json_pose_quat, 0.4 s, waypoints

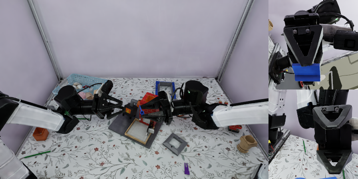R 206 -11 249, -11 99 -4, 95 12 29, 35. L 222 77 256, -8 -99 10, -36 12 92, 61. Camera -184 17 678, 77 1 -64, 1 -100 -1
{"right": {"position": [0.206, -0.011, 0.249], "rotation": [0.441, -0.399, -0.602, -0.532], "gripper": 0.035}, "left": {"position": [0.222, 0.077, 0.256], "rotation": [0.734, 0.653, -0.151, 0.112], "gripper": 0.061}}

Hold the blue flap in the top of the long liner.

{"right": {"position": [0.205, -0.011, 0.260], "rotation": [0.446, -0.359, -0.611, -0.547], "gripper": 0.023}, "left": {"position": [0.222, 0.076, 0.256], "rotation": [0.733, 0.654, -0.148, 0.112], "gripper": 0.062}}
